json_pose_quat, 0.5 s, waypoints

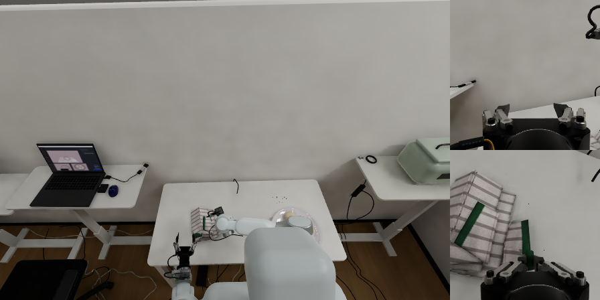R 519 96 78, 41 3 -91, 33 -94 12, 12. L 413 302 212, 99 7 -9, 5 -98 -20, 74. Camera -82 76 1356, 70 0 -72, -2 -100 -2
{"right": {"position": [0.519, 0.096, 0.078], "rotation": [0.022, 0.962, 0.174, 0.210], "gripper": 0.012}, "left": {"position": [0.413, 0.302, 0.212], "rotation": [0.090, -0.738, 0.047, -0.667], "gripper": 0.074}}

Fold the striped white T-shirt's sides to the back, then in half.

{"right": {"position": [0.539, 0.077, 0.132], "rotation": [0.039, 0.936, 0.257, 0.237], "gripper": 0.000}, "left": {"position": [0.413, 0.301, 0.216], "rotation": [0.100, -0.730, 0.067, -0.673], "gripper": 0.054}}
